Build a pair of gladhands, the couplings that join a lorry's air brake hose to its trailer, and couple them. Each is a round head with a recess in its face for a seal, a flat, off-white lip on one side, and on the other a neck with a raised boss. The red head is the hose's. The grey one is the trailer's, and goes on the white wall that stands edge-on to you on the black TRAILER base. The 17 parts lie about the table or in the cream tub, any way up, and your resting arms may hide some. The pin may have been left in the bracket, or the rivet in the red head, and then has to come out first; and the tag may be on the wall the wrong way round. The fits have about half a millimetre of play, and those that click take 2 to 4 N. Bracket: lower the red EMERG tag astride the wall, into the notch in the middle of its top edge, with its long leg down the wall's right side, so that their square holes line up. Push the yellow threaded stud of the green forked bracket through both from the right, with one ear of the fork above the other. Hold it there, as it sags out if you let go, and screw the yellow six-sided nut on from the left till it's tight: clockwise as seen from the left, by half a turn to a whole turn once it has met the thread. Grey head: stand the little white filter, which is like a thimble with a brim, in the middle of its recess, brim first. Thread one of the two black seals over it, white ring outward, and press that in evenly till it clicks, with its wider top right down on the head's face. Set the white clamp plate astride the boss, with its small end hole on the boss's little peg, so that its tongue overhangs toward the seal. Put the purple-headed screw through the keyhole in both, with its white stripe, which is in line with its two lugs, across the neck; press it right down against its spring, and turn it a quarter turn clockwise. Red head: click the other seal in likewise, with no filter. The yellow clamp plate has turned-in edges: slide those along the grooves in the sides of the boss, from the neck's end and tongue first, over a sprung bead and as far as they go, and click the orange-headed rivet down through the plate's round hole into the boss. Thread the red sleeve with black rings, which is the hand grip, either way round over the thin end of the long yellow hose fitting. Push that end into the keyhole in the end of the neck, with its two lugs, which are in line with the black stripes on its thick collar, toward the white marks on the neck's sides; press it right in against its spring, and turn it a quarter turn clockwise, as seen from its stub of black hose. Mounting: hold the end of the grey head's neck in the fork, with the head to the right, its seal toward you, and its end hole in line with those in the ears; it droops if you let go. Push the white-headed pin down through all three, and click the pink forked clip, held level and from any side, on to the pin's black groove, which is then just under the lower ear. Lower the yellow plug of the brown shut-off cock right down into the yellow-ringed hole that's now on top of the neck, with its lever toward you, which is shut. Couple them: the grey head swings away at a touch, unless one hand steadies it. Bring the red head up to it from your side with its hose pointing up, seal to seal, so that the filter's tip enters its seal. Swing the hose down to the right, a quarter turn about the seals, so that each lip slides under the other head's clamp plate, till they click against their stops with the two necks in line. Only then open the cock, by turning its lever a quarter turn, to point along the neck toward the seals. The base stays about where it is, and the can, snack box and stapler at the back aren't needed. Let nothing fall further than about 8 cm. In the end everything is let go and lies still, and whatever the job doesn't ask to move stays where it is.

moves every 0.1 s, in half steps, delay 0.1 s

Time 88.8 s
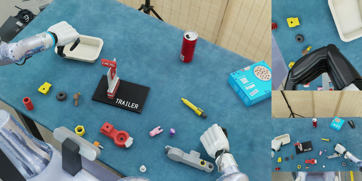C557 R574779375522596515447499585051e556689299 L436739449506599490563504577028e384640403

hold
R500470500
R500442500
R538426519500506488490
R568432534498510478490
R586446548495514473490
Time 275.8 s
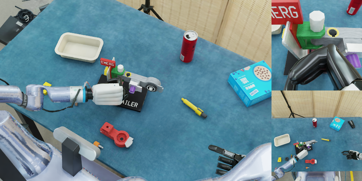C557 R558742355437495578528592528043e561645296 L483759425524570568595499468023e377705381

L503502493
L501500494
L502498496
hold
hold
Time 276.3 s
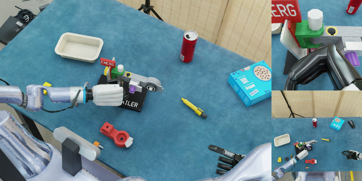C557 R558742355437495578528592528043e561645296 L483759424524570568594499467023e376705381

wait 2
L491492475
L482484448
L466480437488492491500
L452478438477484481500
L444484462467480473500
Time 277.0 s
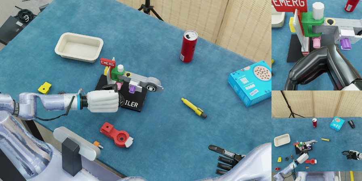C557 R558742355437495578528592528043e561645296 L478756414525572565595494471023e370705373

L441490485462478469500
L433496506462474469500
L430500512462474469500
L428502521461474468505
L428502523464476468505
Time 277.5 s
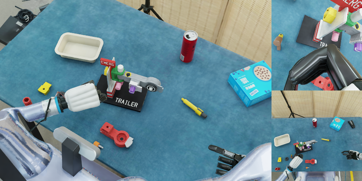C557 R558742355437495578528592528043e561645296 L463754411536583543592461499023e363705359

L427506526464474468506
L429508525462474469505
L431510526462474469505
L434512526464476468500
L444526527464476468500
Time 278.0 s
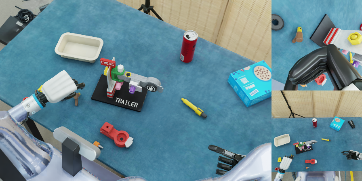C557 R558742355437495578528592528043e561645296 L445756417553581523573442535026e362704354

L453536527463474471500
L478546518478484483500
L498550513494494494500
L505530509
L500508504
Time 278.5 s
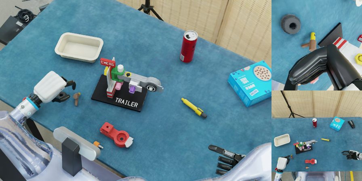C557 R558742355437495578528592528044e561645296 L438766422564575514557441556026e367710354

L498498504
hold
hold
L505512504
L509526504
L511530503
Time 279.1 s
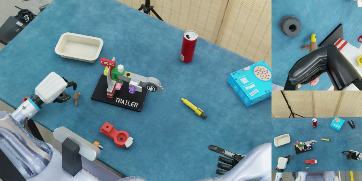C557 R558742355437495578528592528044e561645296 L439768422564575515557440556026e370712355

L509526504
L509522504
L507518503
L504510502501500502494
L502504503501498502494
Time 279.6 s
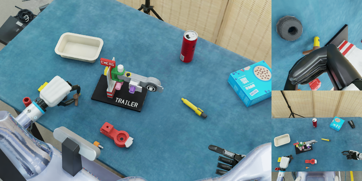C557 R558742355437495578528592528044e561645296 L441774423564575515557440556026e377716357

L501502502500498500490
L503502501500500500492e498496513
L499500503500500500481e497496514
L500500500498502501485
L497500499500500500487
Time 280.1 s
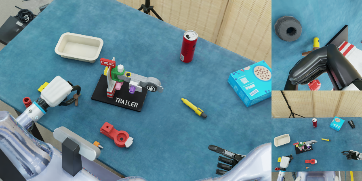C557 R558742355437495578528592528044e561645296 L442775423564576515557441556018e378716359

L499500498500500500487
L500500500500500500487
hold
hold
hold
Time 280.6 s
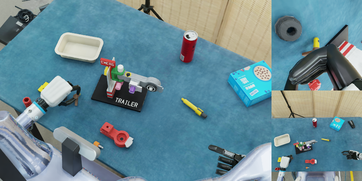C557 R558742355437495578528592528044e561645296 L442775423564575515557441557018e376715358

hold
L500468500
L500438500
L506406513496502498490
L512392528492504495490
L522384540491506494490
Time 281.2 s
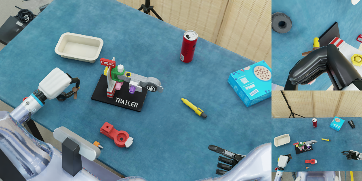C557 R558742355437495578528592528044e561645296 L443761425564576513558441557018e365707358

L533390546490508495490
L546394544488510496490
L555394544485510495490
L565400537482512497490
L574402532481514500490
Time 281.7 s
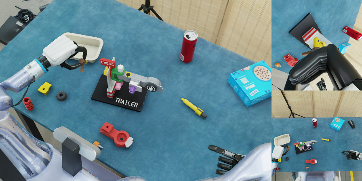C557 R558742355437495578528592528044e561645296 L453733436568573499559446559018e357695367

L586410522478514502490
L590422513478514502490e569592502
L563448499481510500490
L570460495472508508490
L594460496467510518490
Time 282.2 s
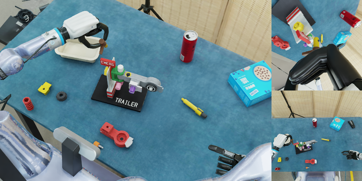C557 R558742355437495578528592528044e561645296 L472715440565572478567459562018e370704373

L600492471465510526490
L587532454463508535490
L550580451469502531490
L520602457479498523490
L506600475487498513490e505518481
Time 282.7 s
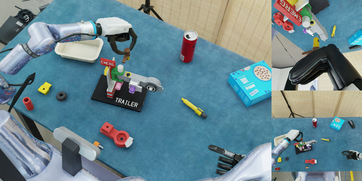C557 R558742355437495578528592528044e561645296 L492722431547574452575495566018e393706390

L506572494e490512483
L500534504
L500512500
hold
hold
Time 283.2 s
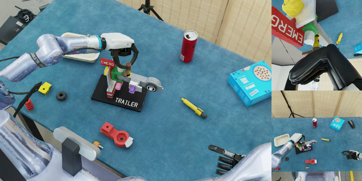C557 R558742355437495578528592528044e561645296 L493734429545573449575500566018e393709387

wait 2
L500502500501502497490
L497506499502502496490
L497510499
L500510500e485490507
L500508500e484486512
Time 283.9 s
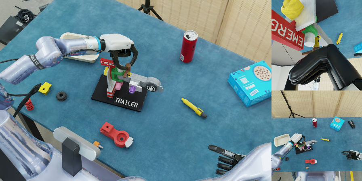C557 R558742355437495578528592528044e561645296 L493736429546573449575498566018e392709385

L495510503
L497510502
L499510503
L500506500
Le494494506
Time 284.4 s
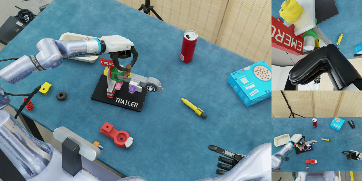C557 R558742355437495578528592528044e561645296 L492738429546573449575498566018e390708386

Le494494506
hold
hold
hold
L500504500
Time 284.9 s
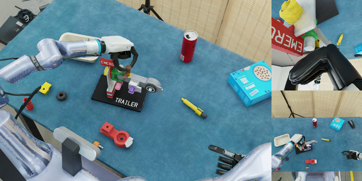C557 R558742355437495578528592528044e561645296 L492738429546573449576498565018e390707387

L500510500
L499514498
L499514498
L499510498
L500506500
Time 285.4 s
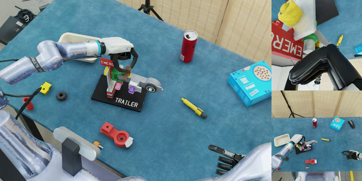C557 R558742355437495578528592528044e561645296 L492740429546573450576498565018e390708386

hold
hold
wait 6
L500504500
L500508500
L498508501
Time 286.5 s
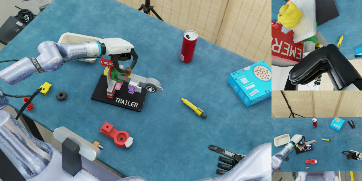C557 R558742355437495578528592528044e561645296 L492741429546573450576498565018e390708386

L497508499
L497510499
L498512501e490490506
L498508501e491488508
L498504501
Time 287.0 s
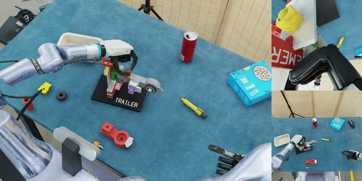C557 R558742355437495578528592528044e561645296 L492743429546573449575498566018e389708386

hold
hold
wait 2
L498500501500500500514
L498500501500500500506
L498498501500500500519
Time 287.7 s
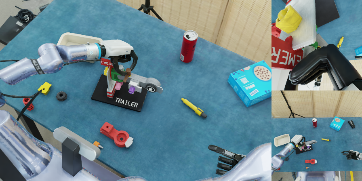C557 R558742355437495578528592528044e561645296 L492743429546573449576497565018e388707386

L497498502500500500518
L498496501500500500510
L500496500500500500505
L503496501
L503494501
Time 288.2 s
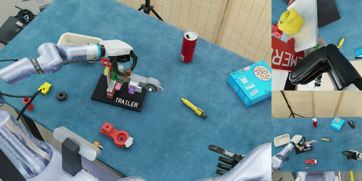C557 R558742355437495578528592528044e561645296 L492743429545573449576499565029e388707387

L501494502
L501496502
hold
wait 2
L502468499
L501438497
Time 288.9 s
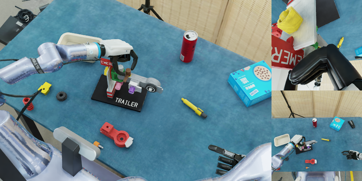C557 R558742355437495578528592528044e561645296 L492742429546573449576498565030e387706387

L470432481504498502500
L436444464506496506500
L404484463507494507505
L388516468507494507505
L382542476504494510507
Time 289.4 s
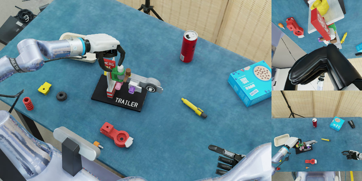C557 R558742355437495578528592528044e561645296 L478730423545576454574497568030e377704382

L387544480504494507507
L389550488504492507509e427476404
L393554493503492505508e434462412
L395558501501492506509
L393564509501492506508
